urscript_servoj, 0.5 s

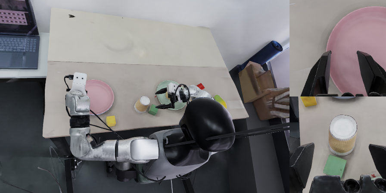R joints -48 -58 32 -26 51 47 41, 243 -22 113, 9 78 -62, 99 -15 -4, 70. L joints -17 71 16 -1 -46 73 -24, 307 327 81, 62 -6 -78, -13 -99 -3, 33. Camera -80 304 806, 42 -32 -85, -14 -95 29
servoj([-0.8406, -1.0150, 0.5536, -0.4574, 0.8918, 0.8165, 0.7189]) # right
rq_move(40) # right
servoj([-0.2961, 1.2327, 0.2723, -0.0152, -0.7998, 1.2658, -0.4269]) # left
rq_move(152) # left

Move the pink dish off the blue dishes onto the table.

servoj([-0.8479, -1.0101, 0.5483, -0.4497, 0.8868, 0.8098, 0.7183]) # right
rq_move(38) # right
servoj([-0.2953, 1.2413, 0.2983, 0.0062, -0.7894, 1.2566, -0.4214]) # left
rq_move(156) # left
